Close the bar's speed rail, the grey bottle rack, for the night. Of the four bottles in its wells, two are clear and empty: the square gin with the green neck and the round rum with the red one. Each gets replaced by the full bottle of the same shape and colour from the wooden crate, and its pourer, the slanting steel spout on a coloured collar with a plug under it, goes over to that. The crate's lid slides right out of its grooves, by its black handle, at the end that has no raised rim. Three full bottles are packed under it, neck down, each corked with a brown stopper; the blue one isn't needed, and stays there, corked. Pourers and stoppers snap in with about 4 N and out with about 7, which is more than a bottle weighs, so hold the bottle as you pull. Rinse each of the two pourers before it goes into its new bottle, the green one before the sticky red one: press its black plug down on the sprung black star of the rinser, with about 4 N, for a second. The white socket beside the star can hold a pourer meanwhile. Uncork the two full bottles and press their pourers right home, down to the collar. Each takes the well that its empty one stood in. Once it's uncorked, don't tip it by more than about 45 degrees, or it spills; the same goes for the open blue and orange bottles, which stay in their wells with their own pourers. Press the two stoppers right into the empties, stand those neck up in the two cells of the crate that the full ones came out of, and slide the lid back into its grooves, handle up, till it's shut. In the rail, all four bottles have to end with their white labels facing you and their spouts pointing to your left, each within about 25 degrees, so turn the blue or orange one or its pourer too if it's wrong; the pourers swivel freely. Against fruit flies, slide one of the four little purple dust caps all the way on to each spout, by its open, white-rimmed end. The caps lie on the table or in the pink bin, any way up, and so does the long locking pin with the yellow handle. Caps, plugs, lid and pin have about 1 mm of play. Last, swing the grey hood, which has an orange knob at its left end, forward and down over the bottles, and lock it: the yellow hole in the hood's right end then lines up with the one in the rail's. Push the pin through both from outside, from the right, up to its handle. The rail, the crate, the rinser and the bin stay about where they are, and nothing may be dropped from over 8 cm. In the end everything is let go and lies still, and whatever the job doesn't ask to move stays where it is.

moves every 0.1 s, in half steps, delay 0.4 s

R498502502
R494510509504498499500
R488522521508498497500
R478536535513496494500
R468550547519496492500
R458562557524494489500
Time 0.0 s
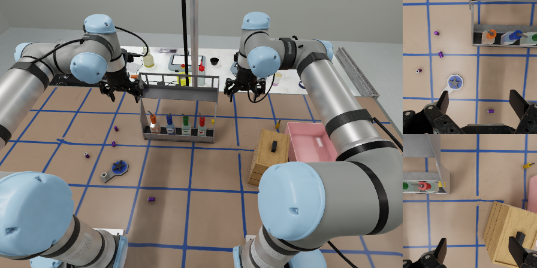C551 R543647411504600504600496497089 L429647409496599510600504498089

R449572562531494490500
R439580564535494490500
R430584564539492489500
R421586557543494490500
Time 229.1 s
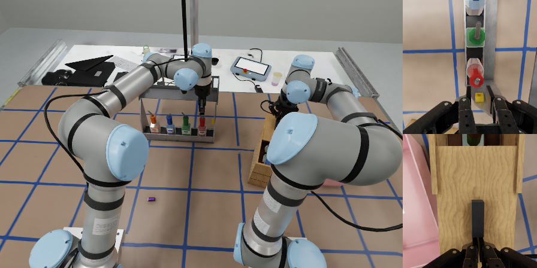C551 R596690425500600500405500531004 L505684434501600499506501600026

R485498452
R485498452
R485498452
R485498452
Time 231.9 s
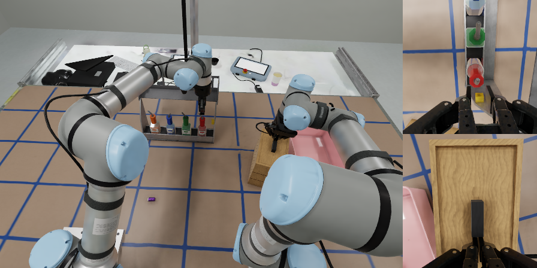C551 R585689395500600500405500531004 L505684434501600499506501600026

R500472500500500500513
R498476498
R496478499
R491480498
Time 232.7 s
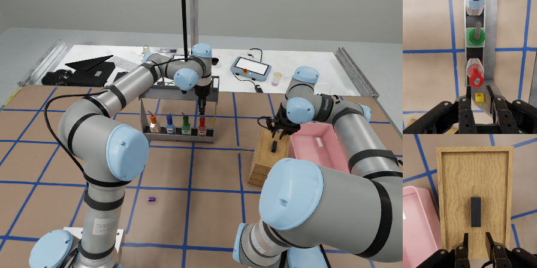C551 R585682395500600500405500531028 L505684434501600499506501600026

R493486497
R493488497
R493490497
R493490497
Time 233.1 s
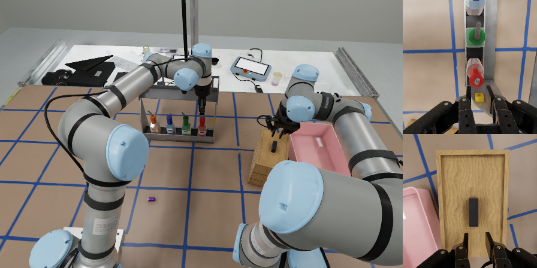C551 R584680395500600500405500531029 L505684434501600499506501600026

R493490497
R493490497
R493490497
R495492497
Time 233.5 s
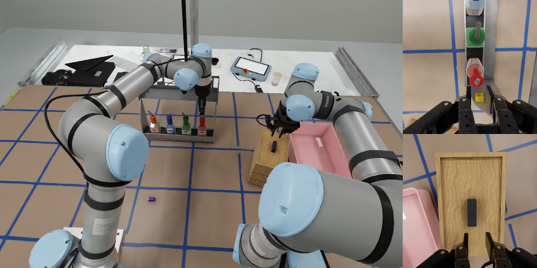C551 R584679395500600500405500531029 L505684434501600499506501600026

R496492499
R496492499
R494492499
R493490497
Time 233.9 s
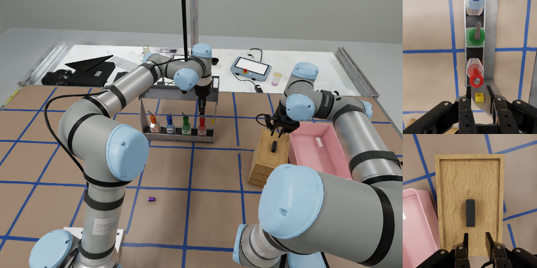C551 R583678394500600500405500531029 L505684434501600499506501600026

R493490497
R493490497
R496492499
R498494498
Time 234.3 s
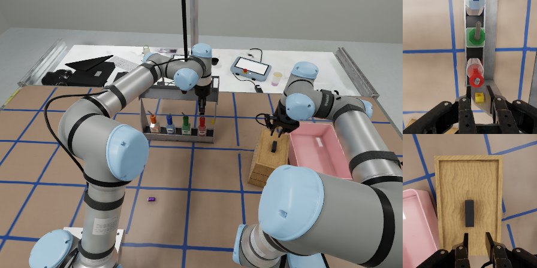C551 R582678394500600500405500531029 L505684434501600499506501600026

R498496498
hold
hold
hold
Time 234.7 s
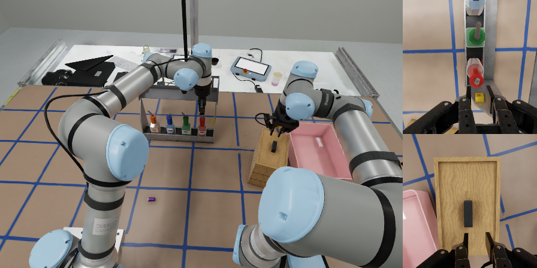C551 R582677394500600500405500531029 L505684434501600499506501600026

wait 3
R498502502
R491508506502502500500
R478514512502506502500
R461524519505512503500
R444536527505518505500
R425546532508522509500
R405554536508526511500
R387564537508530513500
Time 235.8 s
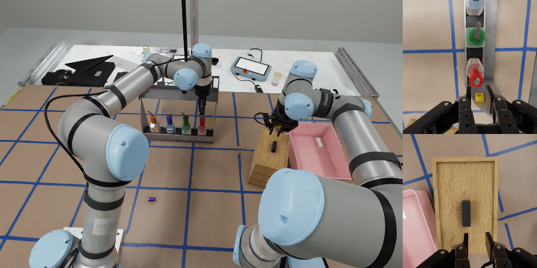C551 R580676394500600501405500532029 L505684434501600499506501600026

R368570537509536515500
R352576534508538519500
R336582528506542521500
R322584519504544524500
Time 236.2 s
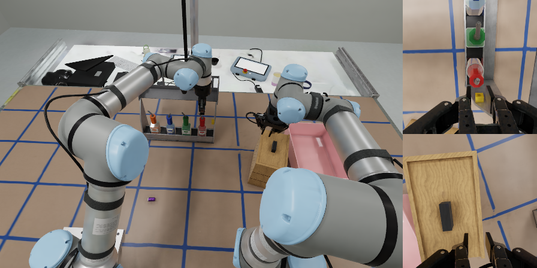C551 R572681398497600504408496540029 L505684434501600499506501600026

R308588509503546526500
R298588495501548528500
R289590480498548531500
R284588465494550534500
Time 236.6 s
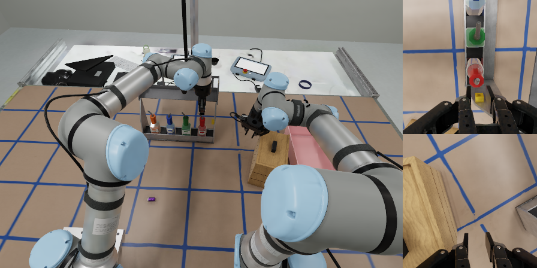C551 R558688402492599508415489551029 L505684434501600499506501600026

R283588447490550534500
R282584431488548535500
R285582416484548535500
R290578401480546536500
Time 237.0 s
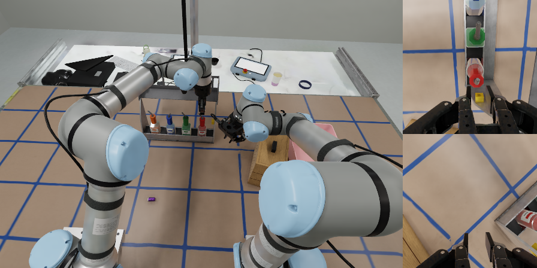C551 R535699403483598512428480567029 L505684434501600499506501600026

R298574387478544535500
R308568375474542535500
R320562365472540534500
R335556358469536530500
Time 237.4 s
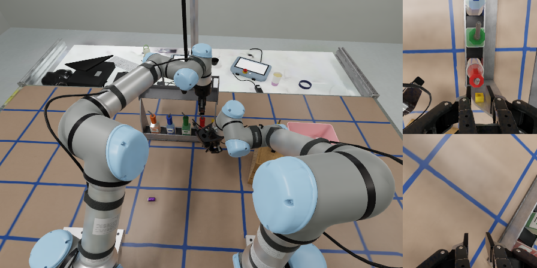C551 R505710396471595513450473582029 L505684434501600499506501600026

R349552355469534528500
R365546354468530526500
R380542357468528524500
R396536365469524520500
